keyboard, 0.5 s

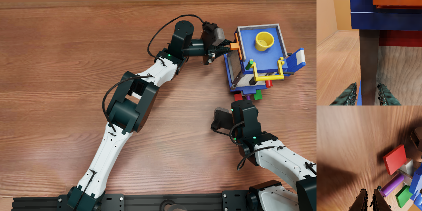R 286 862 269, 24 74 62, 4 -65 76, 4. L 238 782 478, 99 7 9, 9 -1 -100, 19. Camera 899, 0 95 33, 100 0 0

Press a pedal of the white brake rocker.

R> d17 r31 s34 z23 L> z15
